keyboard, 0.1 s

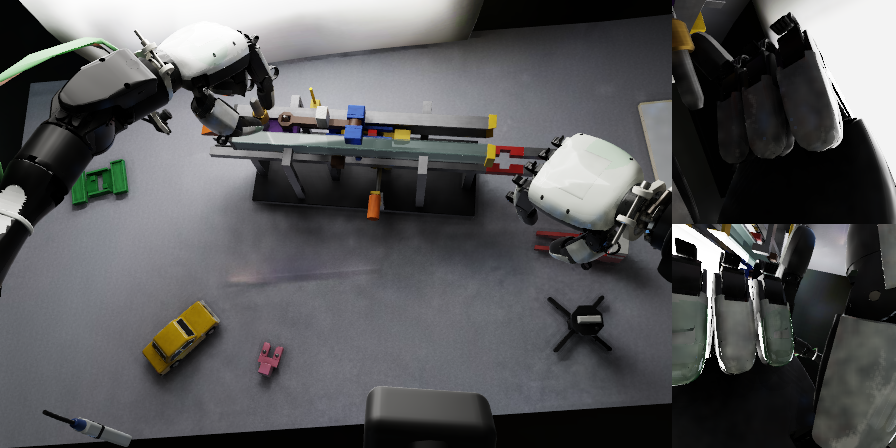R 176 685 190, -57 72 -41, 63 6 -78, 29, tips 48 101 69, 50 47 74, 23 76 8, 36 74 -7, 49 74 -22. L -170 667 353, 73 60 -33, 41 0 91, 17, tips 27 -100 62, 26 -56 65, 13 -81 2, 28 -79 -10, 44 -78 -23. Camera 852, -10 95 29, 99 11 0

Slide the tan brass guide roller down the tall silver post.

R> z6 L> f3 x17
